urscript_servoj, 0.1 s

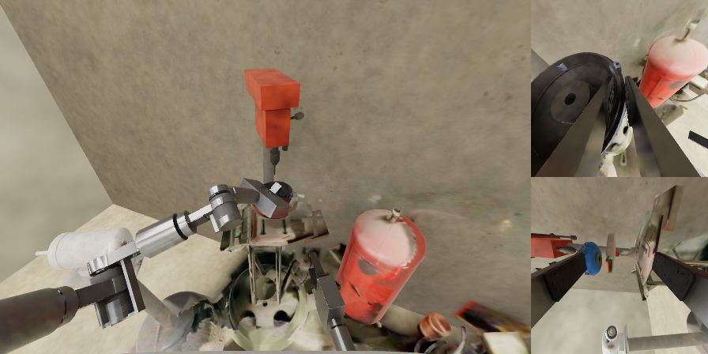R joints 88 -90 -114 -82 57 -17 28, 476 -150 1010, 99 17 -1, 1 -10 -100, 84. L joints -131 -95 154 -86 -13 56 -23, 655 -67 1141, 56 -61 -56, -76 -65 -5, 12. Torso joints 400. Base. Camera 55 1 1673, 81 1 -58, 0 -100 -1
servoj([1.5376, -1.5629, -1.9881, -1.4298, 0.9946, -0.2984, 0.4955]) # right
rq_move(28) # right
servoj([-2.2946, -1.6648, 2.6903, -1.5008, -0.2294, 0.9816, -0.4082]) # left
rq_move(223) # left
set_torso([0.400])
set_base([0.000, 0.000, 0.0000])

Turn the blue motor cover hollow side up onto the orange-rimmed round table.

servoj([-2.3319, -1.7000, 2.6793, -1.3881, -0.2630, 0.9694, -0.2407]) # left
rq_move(255) # left
set_base([0.000, 0.000, 0.0003])
